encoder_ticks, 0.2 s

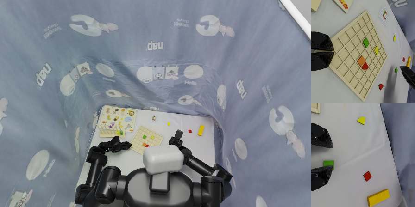R joints -23 -33 61 -108 -81 4 -81, 438 -130 42, 59 -22 -77, -37 -93 -2, 38. L joints 14 29 6 -94 -4 4 -65, 367 239 15, 34 -72 -61, -91 -42 -1, 0. Camera -95 15 1438, 52 3 -85, 8 -100 1
1783,1676,2742,817,1124,2093,1126,38,2206,2383,2118,979,1998,2094,1314,0

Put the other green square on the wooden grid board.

1809,1669,2709,813,1136,2116,1136,39,2207,2383,2116,982,1995,2101,1316,0
